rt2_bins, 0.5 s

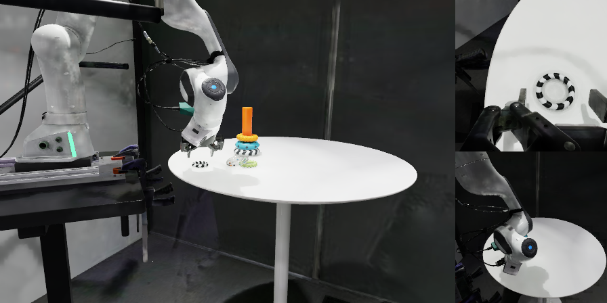R 414 -24 48, 5 70 -71, 100 -8 -1, 78. Camera 119 -1203 345, 31 92 -23, 95 -32 0

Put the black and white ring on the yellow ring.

0 129 138 117 128 129 129 26
